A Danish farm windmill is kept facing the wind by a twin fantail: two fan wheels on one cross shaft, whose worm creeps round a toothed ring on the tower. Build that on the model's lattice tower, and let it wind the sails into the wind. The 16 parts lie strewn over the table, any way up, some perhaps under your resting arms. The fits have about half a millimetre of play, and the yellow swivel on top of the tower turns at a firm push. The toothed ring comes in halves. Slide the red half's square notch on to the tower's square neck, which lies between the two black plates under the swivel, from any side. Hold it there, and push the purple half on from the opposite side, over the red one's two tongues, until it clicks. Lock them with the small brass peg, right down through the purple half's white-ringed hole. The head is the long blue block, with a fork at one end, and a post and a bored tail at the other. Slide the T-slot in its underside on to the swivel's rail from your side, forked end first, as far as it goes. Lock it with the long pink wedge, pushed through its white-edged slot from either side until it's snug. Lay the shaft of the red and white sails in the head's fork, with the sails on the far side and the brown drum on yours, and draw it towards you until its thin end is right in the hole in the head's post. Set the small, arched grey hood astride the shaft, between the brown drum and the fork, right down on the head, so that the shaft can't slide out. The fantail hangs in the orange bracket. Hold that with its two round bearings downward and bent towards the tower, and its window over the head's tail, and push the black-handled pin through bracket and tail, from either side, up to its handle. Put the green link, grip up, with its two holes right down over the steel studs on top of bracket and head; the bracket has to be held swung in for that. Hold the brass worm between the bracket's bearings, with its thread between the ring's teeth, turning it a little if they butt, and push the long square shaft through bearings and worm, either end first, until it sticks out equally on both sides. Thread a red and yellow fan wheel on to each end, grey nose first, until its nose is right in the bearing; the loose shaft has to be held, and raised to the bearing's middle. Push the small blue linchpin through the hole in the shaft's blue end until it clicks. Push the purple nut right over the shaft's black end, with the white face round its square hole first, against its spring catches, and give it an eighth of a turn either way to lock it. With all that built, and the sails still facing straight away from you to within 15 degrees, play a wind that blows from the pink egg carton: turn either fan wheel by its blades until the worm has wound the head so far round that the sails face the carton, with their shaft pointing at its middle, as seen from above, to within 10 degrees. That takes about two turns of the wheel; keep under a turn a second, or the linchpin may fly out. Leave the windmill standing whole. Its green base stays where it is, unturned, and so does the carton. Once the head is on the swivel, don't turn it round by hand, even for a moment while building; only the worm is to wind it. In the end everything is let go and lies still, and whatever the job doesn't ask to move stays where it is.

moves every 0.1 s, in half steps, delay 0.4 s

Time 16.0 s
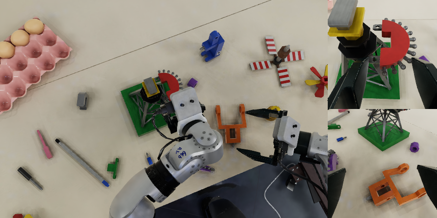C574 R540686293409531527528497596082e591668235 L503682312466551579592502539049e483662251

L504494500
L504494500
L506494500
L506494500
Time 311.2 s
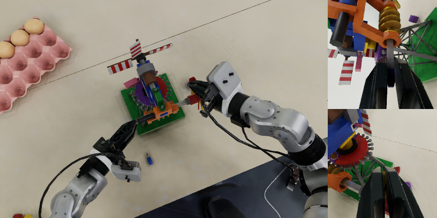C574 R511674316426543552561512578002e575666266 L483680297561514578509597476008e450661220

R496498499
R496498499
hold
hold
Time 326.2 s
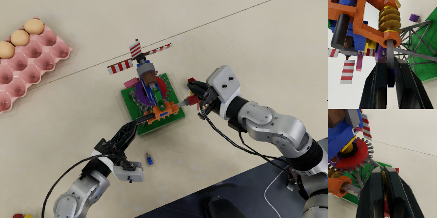C574 R511673316427539557564509576003e574668264 L483680296558514580510597476008e450661218

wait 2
R498500499499496504498
R501500498498494506498 L499502502500502500493
R498500499498496506498
R496500499
R494498500
R494498500
R490498498
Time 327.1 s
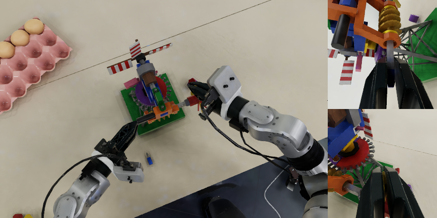C574 R511673315426538555563510577003e575668264 L483680296559514579509597476008e450661218

R487498495
R483498494
R482498491
R480496490 L504498500
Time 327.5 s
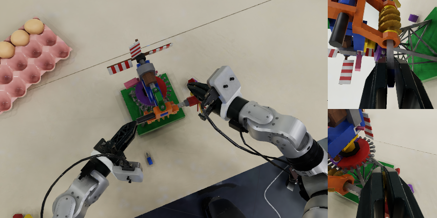C574 R511673315426538555563511577003e575668264 L483681296559514579509597476008e450661219

R478496490 L507498498
R475496486 L510496497
R473496486499494502499 L510498495
R478496485499494502499 L512496496
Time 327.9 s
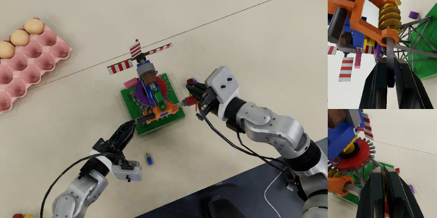C574 R510674316427538557564511576003e574669264 L482681297557515580509597476008e450661219

R480496486499492502499 L512496496
R500500500500500500498 L500500500500500500493
hold
R495500496
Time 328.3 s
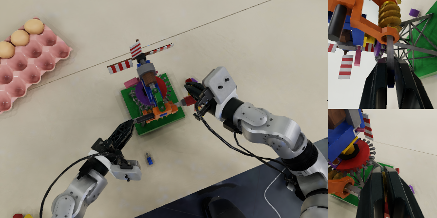C574 R509674316429539558566509575003e572669264 L481681297557515581510597476008e450661219

R495500496
R497500497500498500514
R501500498500498500509
R501502498500498500505
R504502501 L496500500
R505502504 L494500500
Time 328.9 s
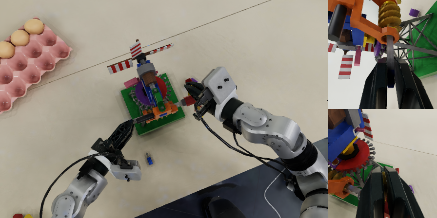C574 R509674316429539558566509574004e572669264 L481681297557515581510597476008e450661219

R505504504 L496500500
R505504504 L496500500
R505502504 L496500500
R505504504
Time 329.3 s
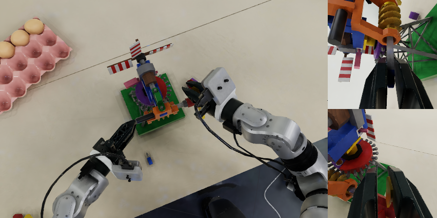C574 R508673315427538557565510576012e572669264 L482681297558514580510596476008e450661219

R504504501
R504504501
hold
hold
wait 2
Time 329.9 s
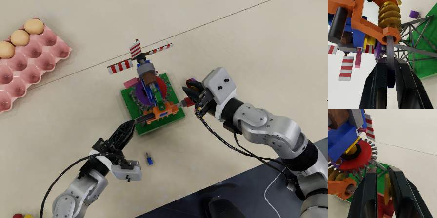C574 R509674315428539557565510575012e573669264 L482681297557514581510597476008e450661219

R514478497
R526454495
R532430489495496509500
R533420487490492515500
R528432487490492515500
R519454490483488521500
R512472492478484530500
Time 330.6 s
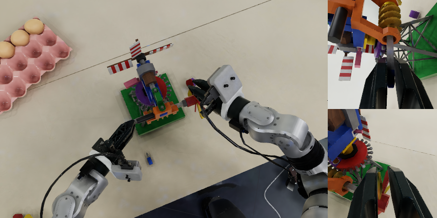C574 R512670315429540558566509575012e574667265 L482681297557515581510597476008e450661219

R509486493474482535521
R511494494473484537521
R510500495473484537512
R511504498475486538500
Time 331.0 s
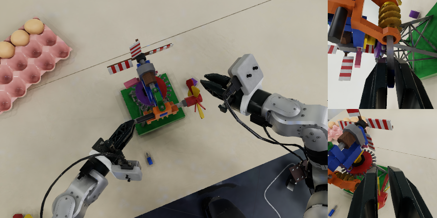C574 R517660314422536551560521577012e577663267 L482681297557515581510597476008e450661219

R511510498476486536500
R511514498475484538500
R511518498475484538500
R510526495473484537500
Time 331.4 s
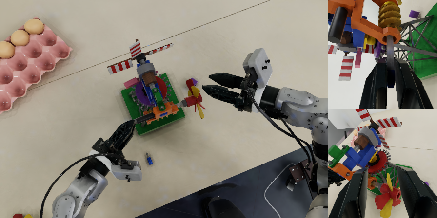C574 R518660312411526537545546576032e579664265 L482681297557515581510597476008e450661219

R509530493474484535500
R511534494474484535500
R511540494474482535500
R510544495474482535500
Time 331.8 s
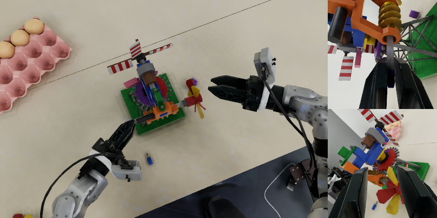C574 R521664312403509524524568570032e579666263 L482681297557515581510597476008e450661219

R508546497477484532500
R508548497480488524500
R508546495484490520500
R506534496488494515500
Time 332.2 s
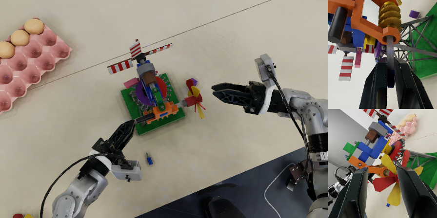C574 R523671311401491514501581559032e577667263 L482681297557515581510597476008e450661219

R497526497492494510500
R490516498495496509500
R485514499495496507500
R485512499495496507500
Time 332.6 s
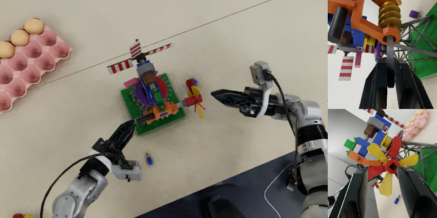C574 R524677310403480511487586550032e573666267 L482681297557515581510597476008e450661219

R489510500496496505500
R494506498
L503500499
R496494500 L504498500
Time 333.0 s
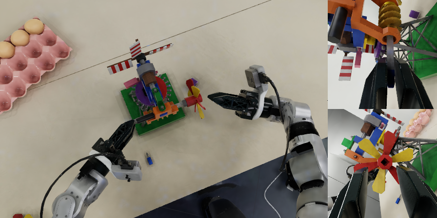C574 R523681310404475510482587546032e568666269 L482681297557515581510597476008e450661219

R497494501 L507498498499498502493
R497494501 L507496498
R497496501 L506496500
R499496502 L506496500
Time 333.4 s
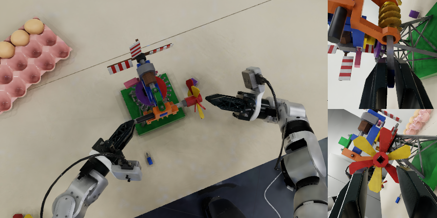C574 R522682310404475509481588544032e566665271 L482681297557515581510596476008e450661218

L504496500
L504498500
L502498501
hold
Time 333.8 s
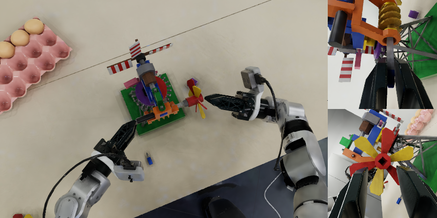C574 R521682310404474509480587545032e566665271 L482681297556516581509596475008e450661218

R495500502502498501500
R490502503
R487500501
R483500500
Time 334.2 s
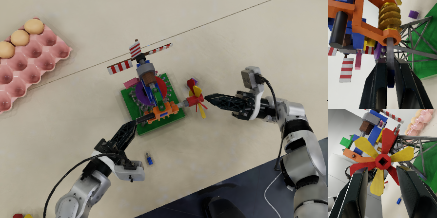C574 R521682310404473509480587545032e565665271 L483681297556516581509596475008e450661218

R481498499
R483500500
R487498499e492498503
R490500498
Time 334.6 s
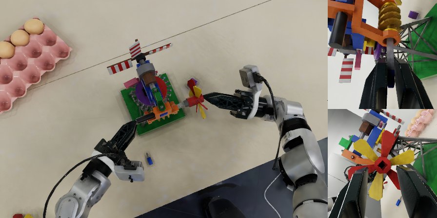C574 R520681310404473508479587546032e564664272 L483681296556516581509596475008e450661218

R490498498
R492498499
R496502499e494498504
R498504499
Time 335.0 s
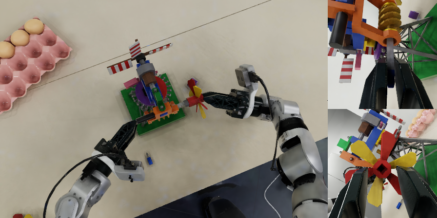C574 R518681311404473508479587545032e564665272 L483681297556516581509596475008e450661218

R498504499498498499468
R498502499500500500468
R499504497498500499482
R497502497500498500482
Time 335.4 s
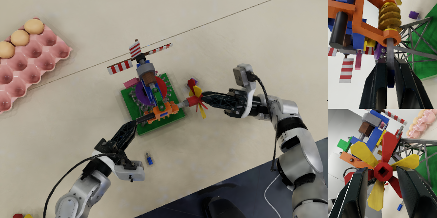C574 R517680311404473508479587546032e564665272 L483681297556516581509596475008e450661218

R498502499498498499482
hold
hold
hold
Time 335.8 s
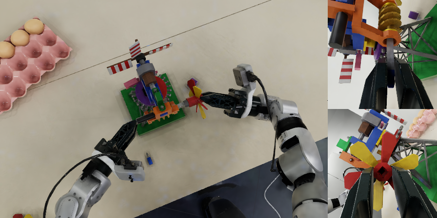C574 R517680311404473508479586546020e564664272 L483681297556516581509596475008e450661218

hold
R497502497501502498490
R495500496
R491494496501502498490
R490496498499502497490
R490496498
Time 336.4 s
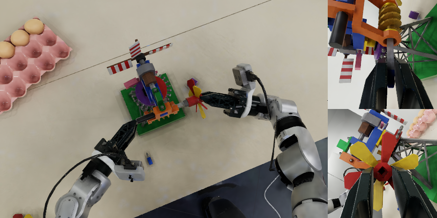C574 R516681311404473507479587545020e563664272 L483681297556516581509596475008e450661218

R488496498
R488498498
R486498497
R489500496
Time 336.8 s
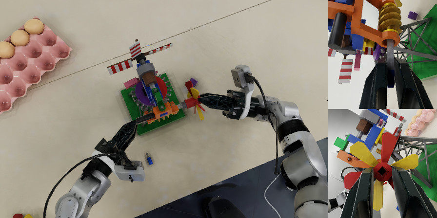C574 R515681310404475508481587546020e566666270 L483681296557516581509596475008e450662218

R493500497
R494500498
R494500498
R494500498
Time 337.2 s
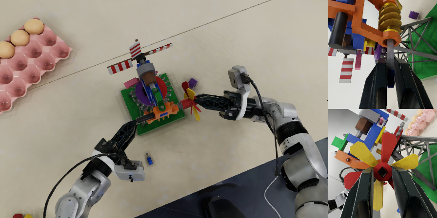C574 R513680309403475508482587546020e567667269 L483681297556516581509596475008e450662218

R494500498
R494500498
R496498499
R496498499
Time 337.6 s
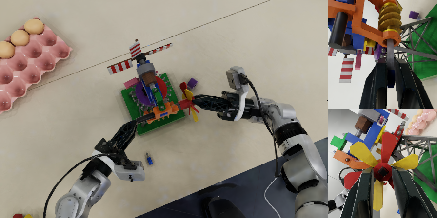C574 R512680309403475508482587546020e567667269 L483681297556516581509596475008e450662218

R496498500
R494498500
R494500500
R494498500
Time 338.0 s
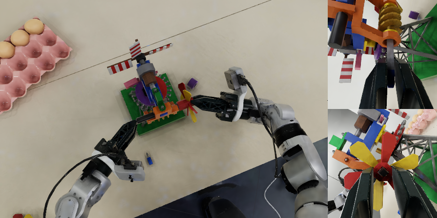C574 R511680309403475508482587546020e567668269 L483681297556516581509596475008e450662218

R494498500
R494498498
R496498499
hold
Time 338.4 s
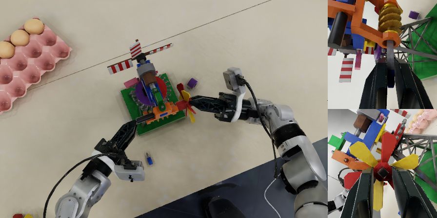C574 R510680308403475508482587546020e566668268 L483681297556516581509596475008e450662218

hold
hold
hold
hold
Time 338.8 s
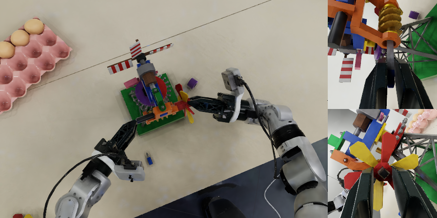C574 R510680308403476508482587546020e566668268 L483681297556516581509596475008e450662218

hold
hold
R500498500501500503531
R500498500501500503531
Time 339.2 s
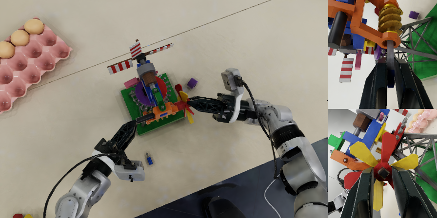C574 R510680308403475508482587546020e566668268 L483681297556516581509596475008e450661218

R499498502502500501524
R501498503502500501506
hold
hold
hold
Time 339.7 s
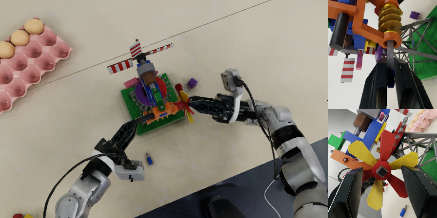C574 R509680308404475508481587545046e566669268 L483680297556515581509597476008e450661218

L501500498
L501500498499500504493
L501498498
L498498499498500506493
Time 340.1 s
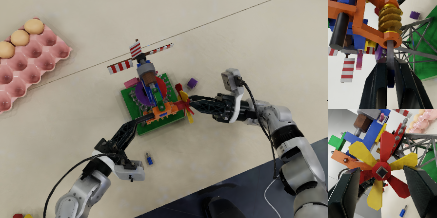C574 R510680308404474508481587546049e566669268 L483680297556515581509597476008e450661218

R527508497
R553514497
R561524487508504486500
R555530478513504471500
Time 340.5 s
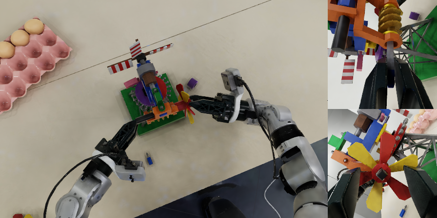C574 R509680308404474508481587546049e566668268 L483680297556516581508597475008e450661218

R533518481520504465500
R514506492524504466500
R504506500525504467500
R507508505524506464500
